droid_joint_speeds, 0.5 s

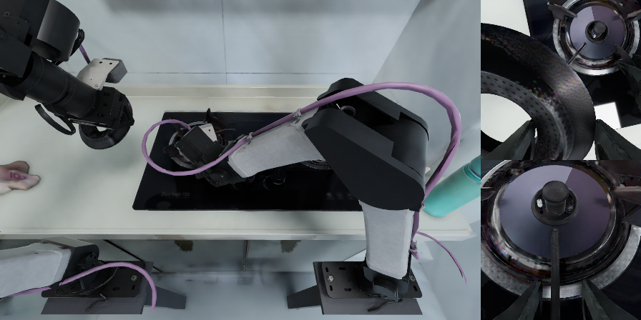R joints 59 118 68 0 29 27, 318 79 45, 70 24 -68, 35 -94 3, 29. L joints -13 67 72 -66 0 -1, 269 241 241, 47 -11 -88, -21 -98 1, 41. Camera -63 -15 544, 60 0 -80, 0 -100 0

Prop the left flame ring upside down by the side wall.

[-0.15, -0.51, -0.29, -0.14, -0.45, 0.31, 0.57, 0.00, 0.01, 0.02, -0.01, 0.03, -0.01, 1.00]
